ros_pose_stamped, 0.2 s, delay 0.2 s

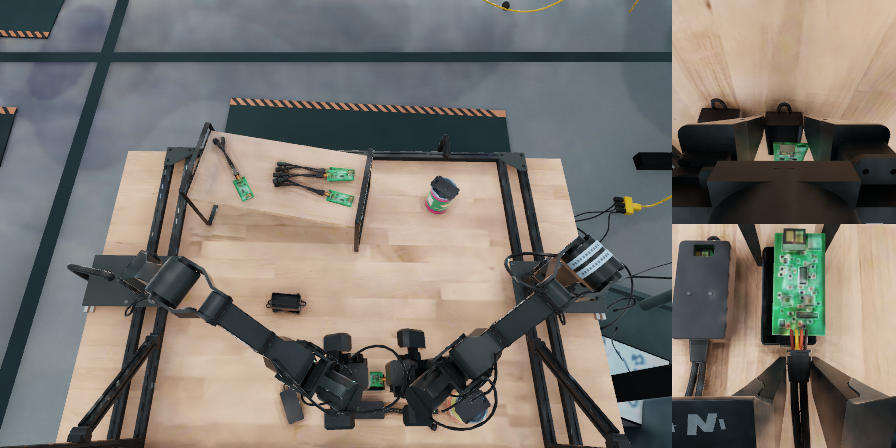R -209 -104 29, -1 51 -86, 100 3 0, 13. L -216 -17 14, 1 -52 -85, 100 4 -1, 35. Camera -301 31 1027, 42 0 -91, 1 -100 1
right_pose: {position: {x: -0.2090, y: -0.1036, z: 0.0294}, orientation: {x: -0.673, y: -0.691, z: -0.187, w: 0.189}}
right_gripper: {position: 0.0126}
left_pose: {position: {x: -0.2159, y: -0.0168, z: 0.0141}, orientation: {x: 0.667, y: 0.694, z: -0.191, w: 0.191}}
left_gripper: {position: 0.0350}

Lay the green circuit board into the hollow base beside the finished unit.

right_pose: {position: {x: -0.2091, y: -0.1033, z: 0.0255}, orientation: {x: -0.673, y: -0.690, z: -0.187, w: 0.191}}
right_gripper: {position: 0.0000}
left_pose: {position: {x: -0.2139, y: -0.0179, z: 0.0142}, orientation: {x: 0.666, y: 0.695, z: -0.191, w: 0.193}}
left_gripper: {position: 0.0000}
